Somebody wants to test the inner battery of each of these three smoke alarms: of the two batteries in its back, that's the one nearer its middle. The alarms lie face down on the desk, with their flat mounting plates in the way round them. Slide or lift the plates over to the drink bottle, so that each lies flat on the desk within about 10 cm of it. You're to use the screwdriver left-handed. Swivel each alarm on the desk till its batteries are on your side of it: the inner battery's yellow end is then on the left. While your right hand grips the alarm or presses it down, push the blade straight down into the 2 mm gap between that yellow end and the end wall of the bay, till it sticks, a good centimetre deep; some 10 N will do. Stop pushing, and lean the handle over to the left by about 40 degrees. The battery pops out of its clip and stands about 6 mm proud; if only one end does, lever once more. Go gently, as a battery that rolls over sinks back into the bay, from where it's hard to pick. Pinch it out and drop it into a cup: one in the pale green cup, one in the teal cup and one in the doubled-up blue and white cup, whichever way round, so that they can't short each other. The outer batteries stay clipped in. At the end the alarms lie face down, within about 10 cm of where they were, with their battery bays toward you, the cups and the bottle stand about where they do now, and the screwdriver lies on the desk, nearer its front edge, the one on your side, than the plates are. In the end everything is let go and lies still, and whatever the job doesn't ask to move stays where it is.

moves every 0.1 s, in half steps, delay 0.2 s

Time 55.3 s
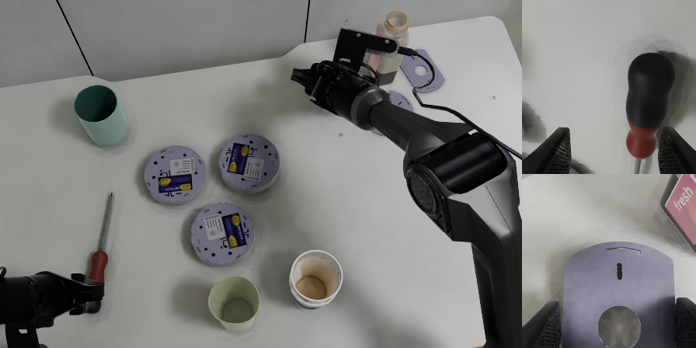C566 R533726389516583553595501469061 L432718295538588527408538505046

R515530499
R512530500
R512530500
R511528498
R511522498
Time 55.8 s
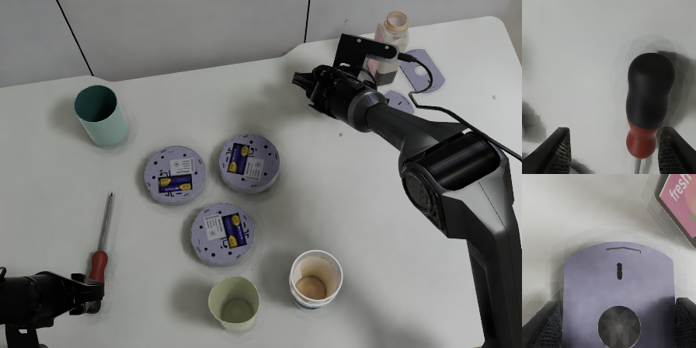C566 R534729389518583552594500467061 L432718295538588527408538505046

R511518498
R511516498499500496514
R511516498499500496512
R511516496497500495507
R511518496
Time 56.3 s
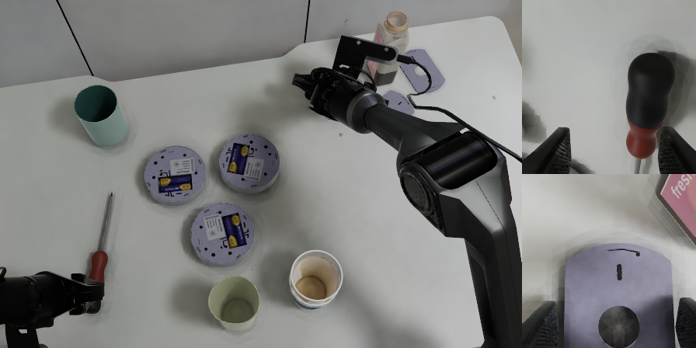C566 R534730389519583553594500467068 L432718295538588527408538505046

R509516496
R507512495
R505506497
R504502499
hold
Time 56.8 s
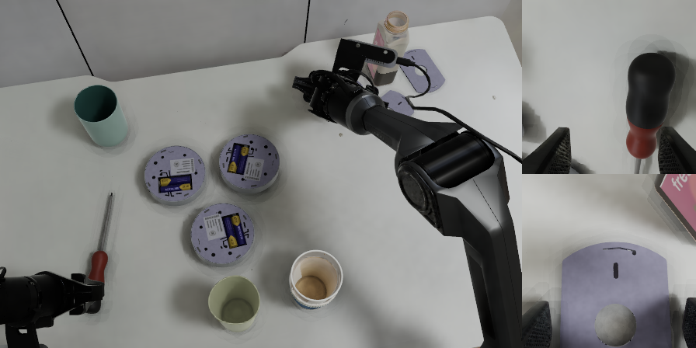C566 R534732389520583552594498467071 L432718295538588527408538505046

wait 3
R500482500
R500466500
R500452502
R500438502
R474426477495498505508
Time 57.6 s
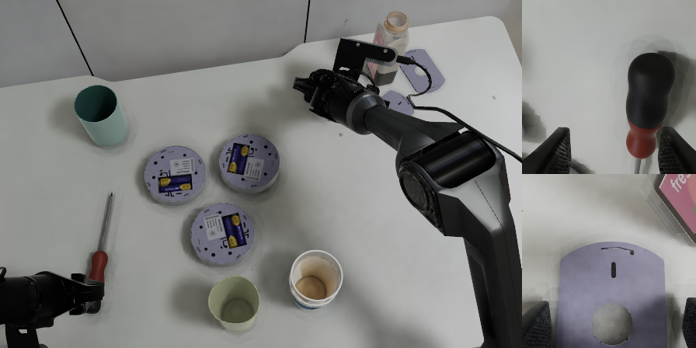C566 R535731389520583551595497469071 L432718295538588527408538505046

R447420449491494506508
R433434434487492506512
R426454427487492506509
R430470428487492506500
R453480448491496504500
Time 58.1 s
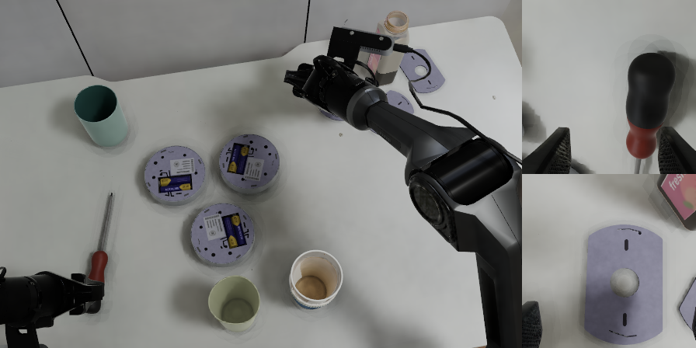C566 R528719382517586548596497472085 L432718295538588527408538505046

R455484449491496502508
R450486442489496502508
R440486432487494504500
R455486447491494504500
R453488446491494504506
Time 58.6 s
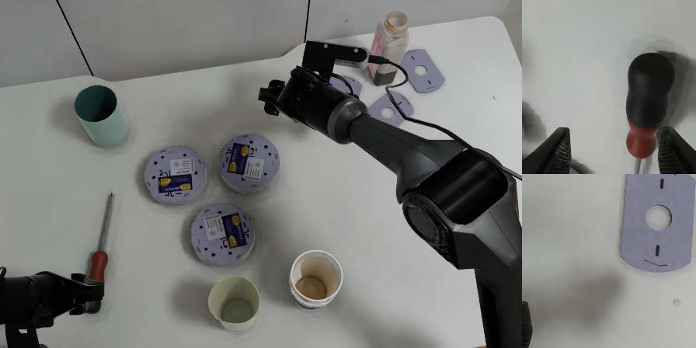C566 R518716372514589543597496477094 L432718295538588527408538505046

R448490441489494504506
R440492432487494504500
R453490448491496504500
R451490450491496504500
R445492445491494506500
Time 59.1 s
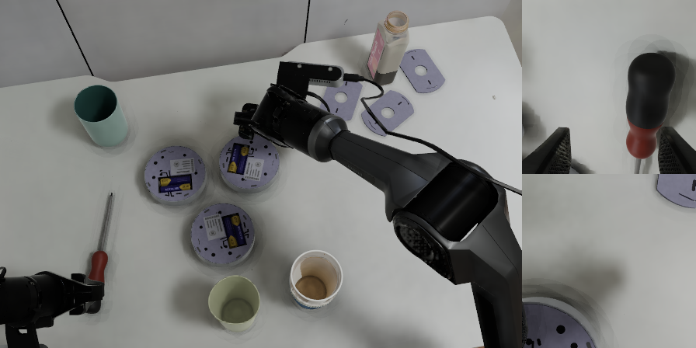C566 R508716360511592537598496482099 L432718295538588527408538505046

R440494440489494506500
R449496449491494504500
R457500457491496504500
R464506463491496502500
R466510463491498502500
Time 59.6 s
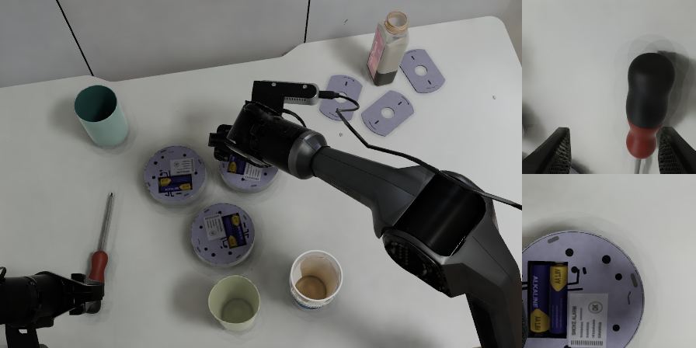C566 R498716351507595532599497486099 L432718295538588527408538505046

R470508466494498501500
R473504470
R476502475495500503500
R480502478
R481502480495500503500
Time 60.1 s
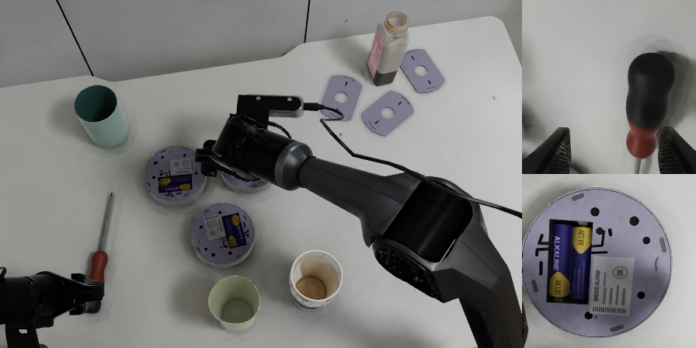C566 R494718345506596529599497490099 L432718295538588527408538505046

R479504480
R479504480495500503500
R483500484
R486498487
R490498490
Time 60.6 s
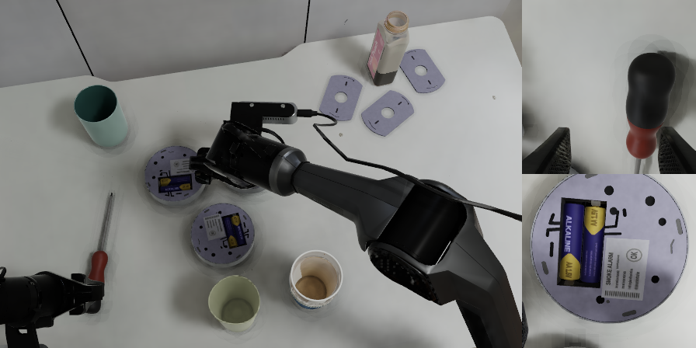C566 R491719343505596527600497491099 L432718295538588527408538505046

R491496492
R491496492
R491498492
R493498493
R497498495
hold
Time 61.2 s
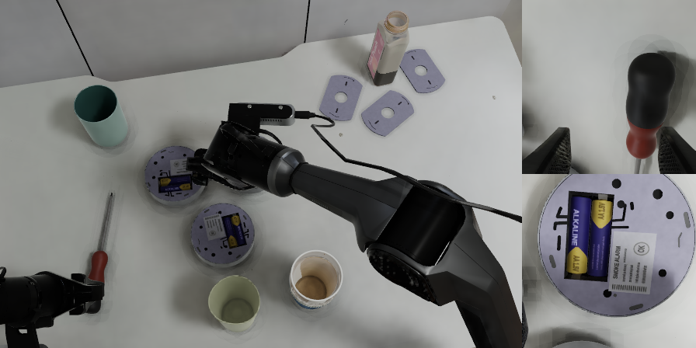C566 R490719342504596526600498491099 L432718295538588527408538505046

hold
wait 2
R502526498
R503546496
R505558497
R502544500
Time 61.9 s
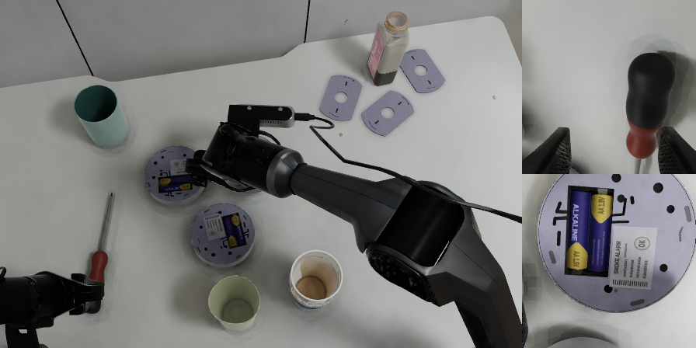C566 R490720341505597525599498489099 L432718295538588527408538505046

R502534509
R502528513
R503528515
R506528513
R506524513
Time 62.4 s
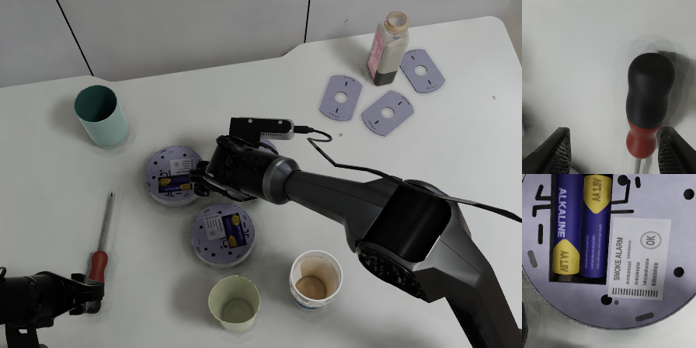C566 R490728340505597525599498489099 L432718295538588527408538505046

R507516518
R508510520
R508504524
R503500527
R502498523
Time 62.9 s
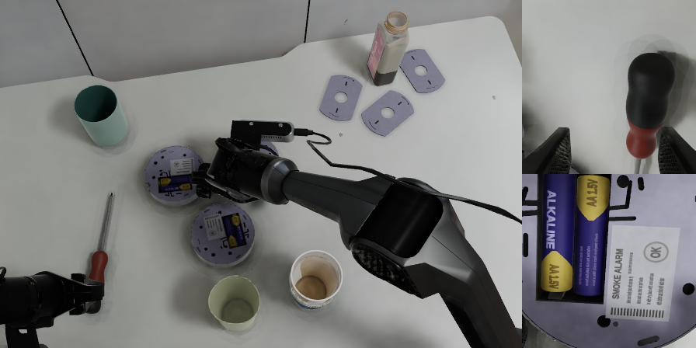C566 R491731342506597524599497489099 L432718295538588527408538505046

R503500517
R504500511
R502500509
R502500509
R502500509
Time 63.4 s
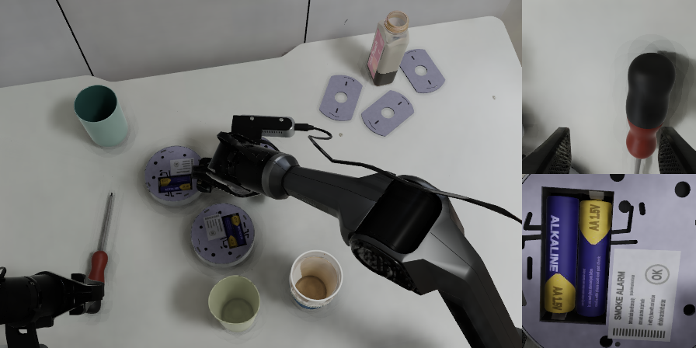C566 R491731344505597525599498489099 L432718295538588527408538505046

R502500509
R501500506500498498484
R499500504500498500484
R502500502500500500489
R502500500500500500490
R502500500500500500490
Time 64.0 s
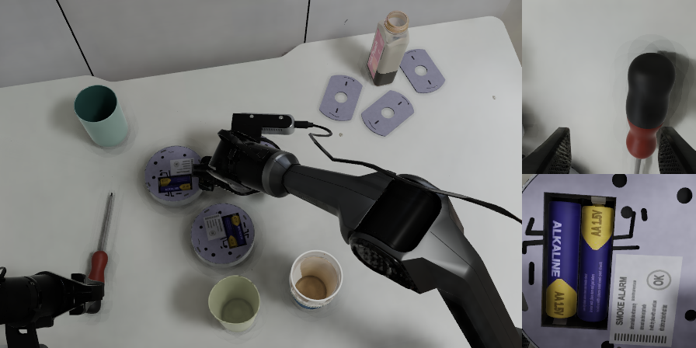C566 R491731345505597525599498490094 L432718295538588527408538505046

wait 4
R506500501500484500490
R510500502500468500490
R511500504500456500490
R511500504500452500490
R509500504500452500490
R510500502498452500490
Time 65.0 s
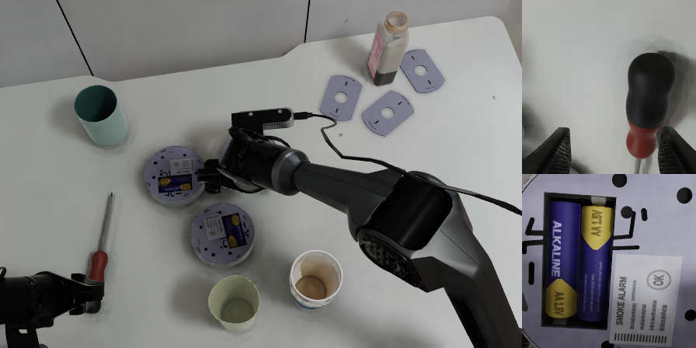C566 R493731346500597526600497508094 L432718295538588527408538505046

R507500503498452500490
R507500503498452502490
R508500501498452502490
R506500499498450502490
R504500499498450502490
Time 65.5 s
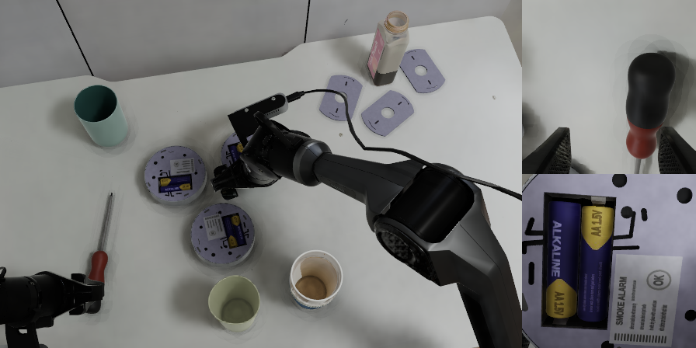C566 R495731348492597524591498541094 L432718295538588527408538505046

R504500499498450502490
R502500498498450502490
R502500500500450502490
R500502500500452502490
R500500502498452502490
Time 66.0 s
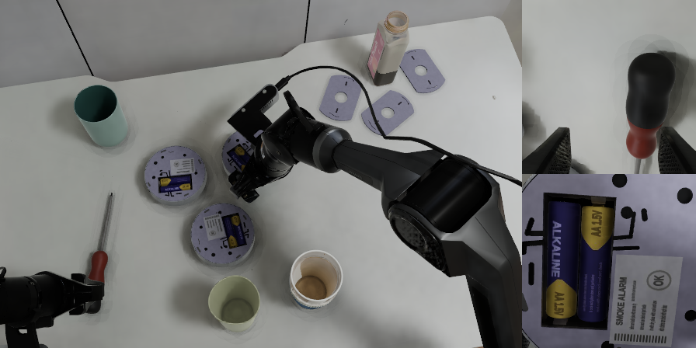C566 R497731349484597518571499571094 L432718295538588527408538505046

R498500502497452504490
R497500504498450502490
R497500504498450502490
R495500503498450502490
R495500503496452501490
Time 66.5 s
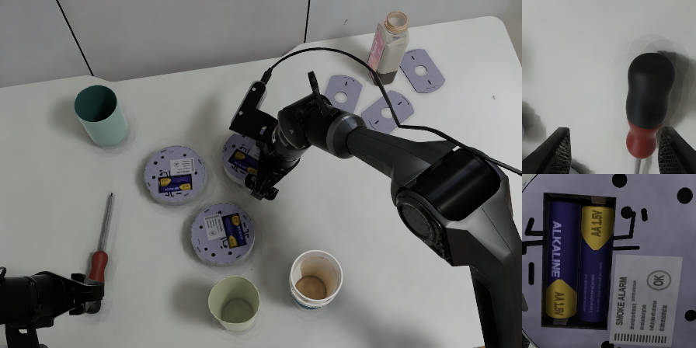C566 R499731351478597510542500591094 L432718295538588527408538505046

R493500503496452501490
R493502503496452501490
R493502503496450501490
R492502499495466503490
R491502492495482503490
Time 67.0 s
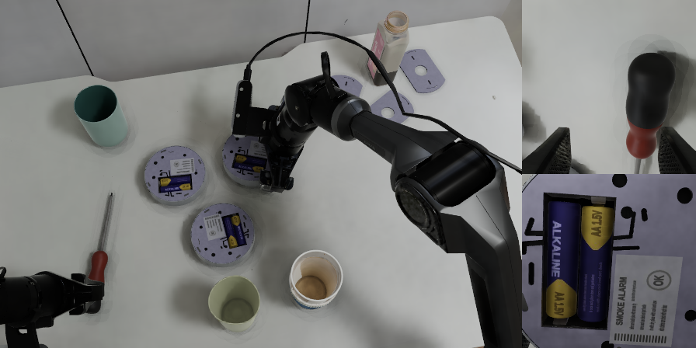C566 R500731354476597502508500600094 L432718295538588527408538505046

R490502488495494503514
R490500490496500501507
R490500490496500501505
R492500490
R491500492
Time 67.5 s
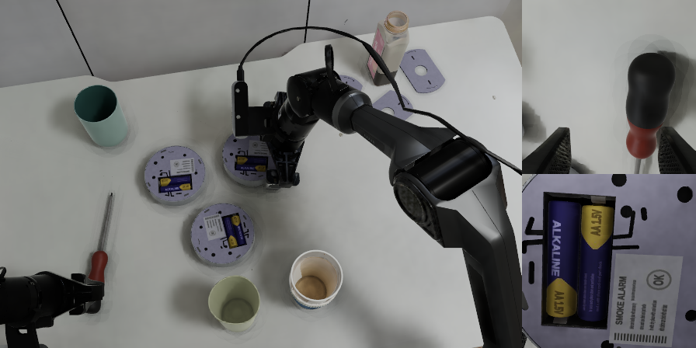C566 R500731355475597499497500600099 L432718295538588527408538505046

R493498495
R494498497
R496498497
R496500497
hold
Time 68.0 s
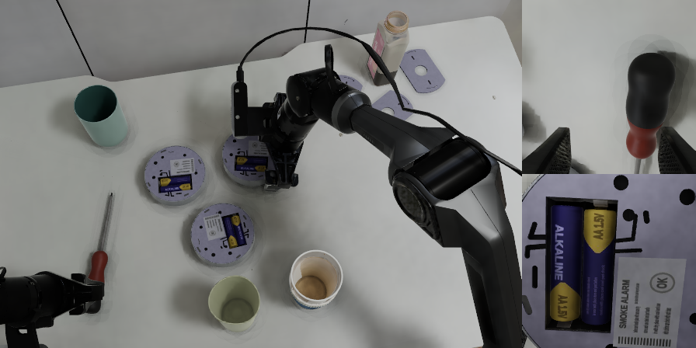C566 R499731354475597498498502600099 L432718295538588527408538505046

hold
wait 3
R514488501
R528476501
R530460502
R526446503
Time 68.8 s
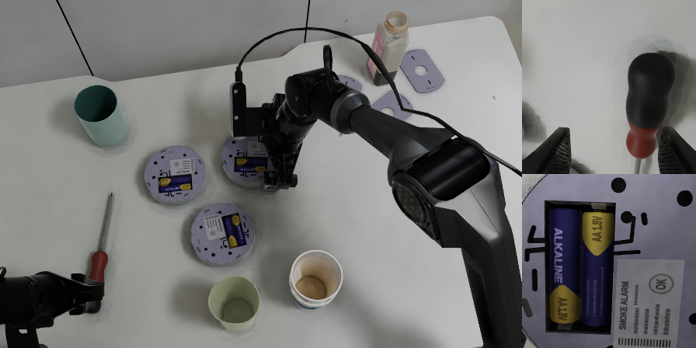C566 R499731353475597497497502600099 L432718295538588527408538505046

R522440504
R520440504
R507432483503490494500
R497424463506480489500
R487442442507474485500
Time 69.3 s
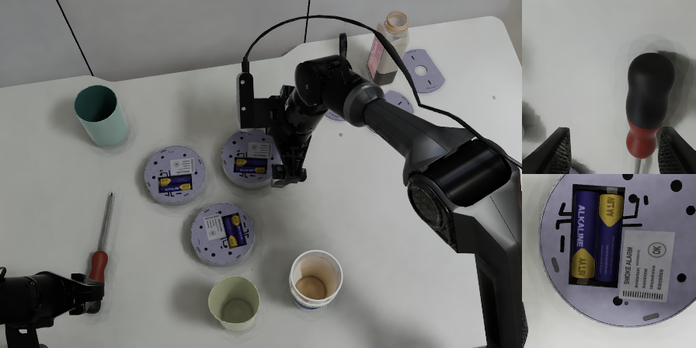C566 R502722352475597495497504600099 L432718295538588527408538505046

R475460430507472483500
R479480439505478487500
R483496438505480487500
R485504440505480487500
R484506444505480487500
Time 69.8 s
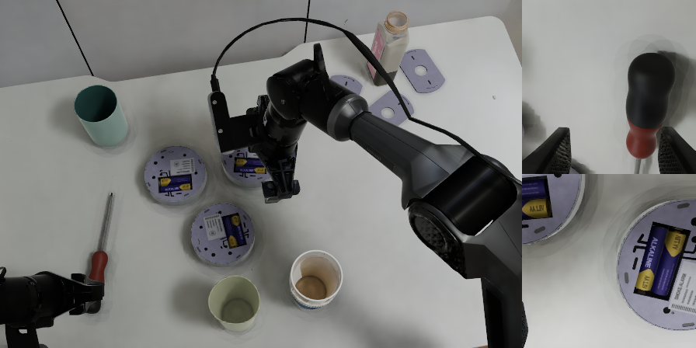C566 R497713340483598494480502598099 L432718295538588527408538505046

R490502466506486491500
R497506475505490493500
R500508480505492493500
R497510481505492495500
R497510485505492495500
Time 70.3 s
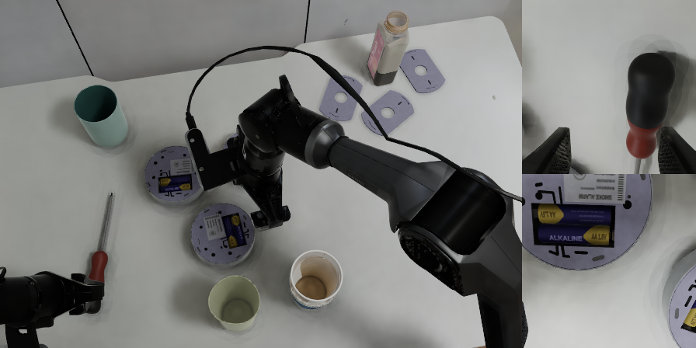C566 R493715330491599494469503595099 L432718295538588527408538505046

R498508489505492495500
R497508493505494497500
R499510494505494497500
R499512494503494496500
R499514494503494496500
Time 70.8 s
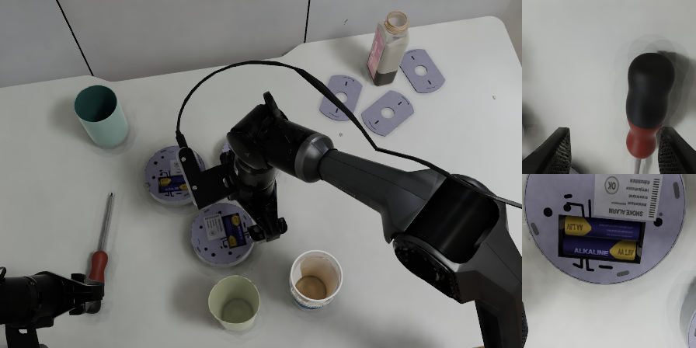C566 R492716325494600494464504593099 L432718295538588527408538505046

R500512498505496497500
R502508500
R503506505
R505504507
R505504507
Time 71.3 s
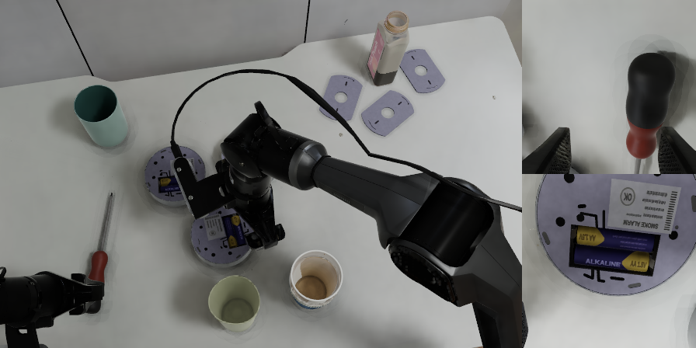C566 R491717323496600494462504592099 L432718295538588527408538505046

R505504507
R503504507
R501500504
hold
hold
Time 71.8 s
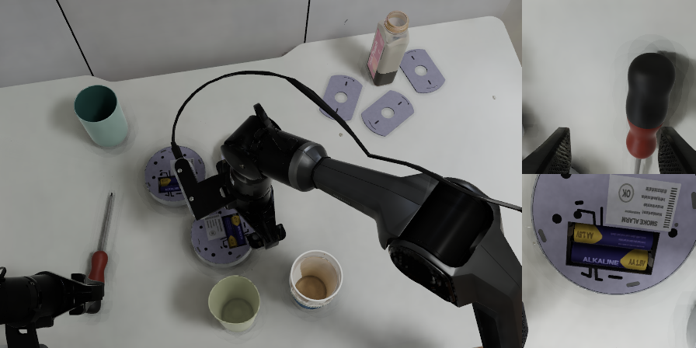C566 R491718324496600495462503592099 L432718295538588527408538505046

hold
R498524500
R494544499
R494556497
R494540497
R493532495
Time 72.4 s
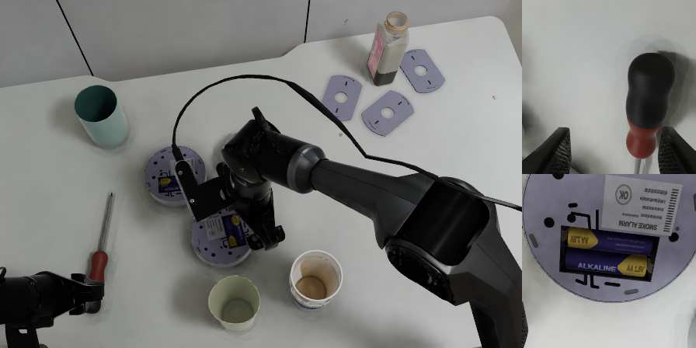C566 R491722324496600496462502592099 L432718295538588527408538505046

R489528494
R489528494
R489526494
R493522495
R489514494
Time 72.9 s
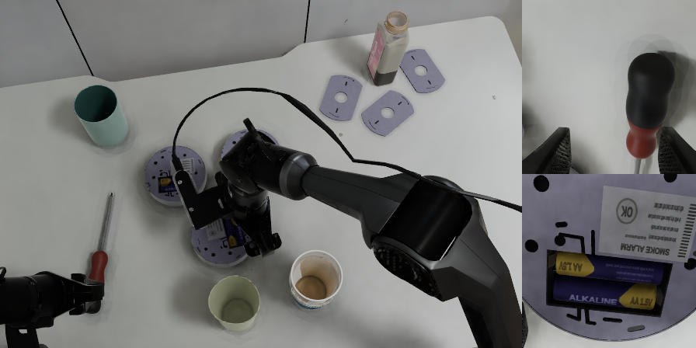C566 R490729323496600496462502592099 L432718295538588527408538505046

R485506491
R481502490
R479500492
R485498495
R491498496
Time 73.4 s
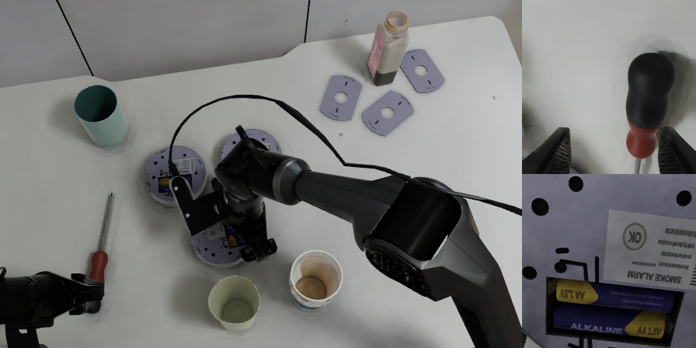C566 R488731322497600496462503592099 L432718295538588527408538505046

R494498499
R496498499
R496498499
hold
hold
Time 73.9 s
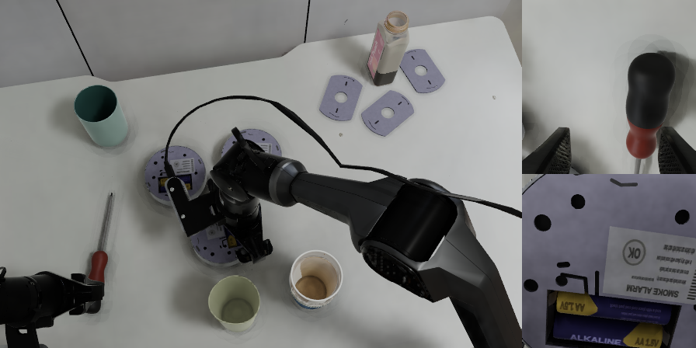C566 R487731322496600496462502592099 L432718295538588527408538505046

R498500500498500500484
R500500500498500500484
R500500498498500500487
R502500500500500500487
R502500500500500500487
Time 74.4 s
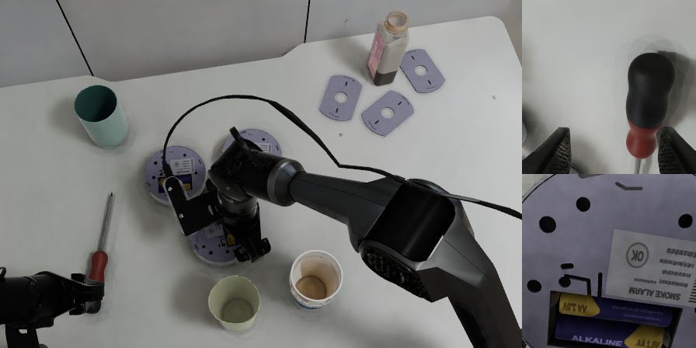C566 R486731322496600496462502592097 L432718295538588527408538505046

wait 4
R504500501500516500490 L497524495
R507500503500532500490 L494546489500502500500
R509500504500546500490 L494554489
R511502504500550500490 L495552493
R509502506500552500490 L496546499
R509500508500552500490 L496544499
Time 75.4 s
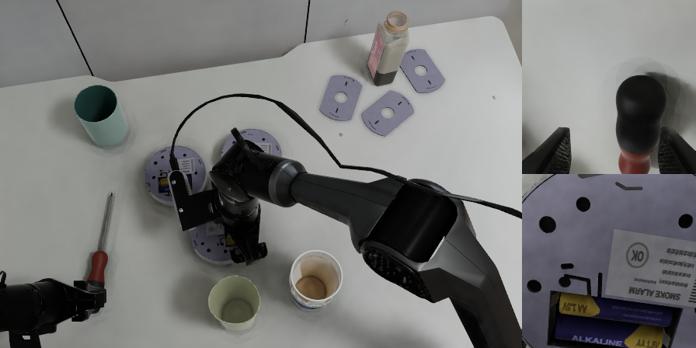C566 R487731322496600496477503597097 L431724293539588527408538507046

R510500510500552500490 L496532499
R510502510502552498490 L498518498
R509500508502552498490 L499510496
R507500503502552498490 L499508494
R502502498502550500490 L499508494
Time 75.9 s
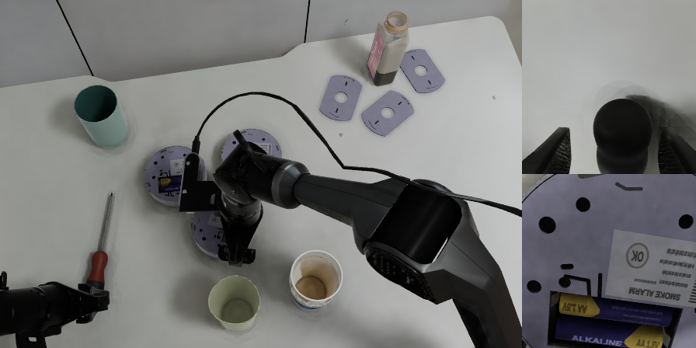C566 R488731322496600498513503599097 L431729294538588528408538507046

R501500494502550500490 L499508494
R498500491502550500490 L499506496498500502464
R498500491502550500490 L498504498498500502464
R496500491502550500490 L500502500500500500479
R493500493502550500490 L500502500500500500481
